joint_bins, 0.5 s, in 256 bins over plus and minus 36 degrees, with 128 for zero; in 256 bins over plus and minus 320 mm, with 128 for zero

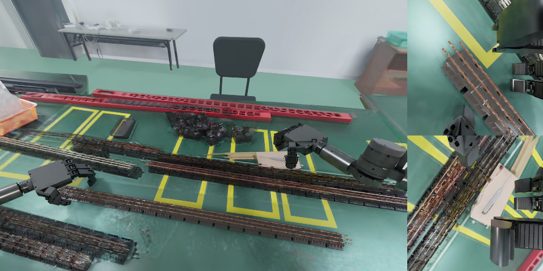R joints -63 53 -143 95 152 24 62, 590 -335 126, 0 1 -100, -99 16 0, 78, tips -59 -48 147, -82 -138 145, -57 -156 143, -6 -90 64. L joints -107 -59 -131 32 -89 -94 -51, 500 518 22, -6 2 -100, 94 -35 -7, 82, tips -61 68 139, -75 158 130, -54 185 130, -11 105 33. Torso joints 16. Base. Camera 57 1 697, 75 0 -66, 0 -100 0

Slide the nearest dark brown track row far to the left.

128 128 128 128 128 128 128 166 128 128 128 128 128 128 128 128 128 128 128 128 144 113 123 185 126 131 91 172 128 128 128 128 128 128 128 128 128 128 128 128 128 128 128 128
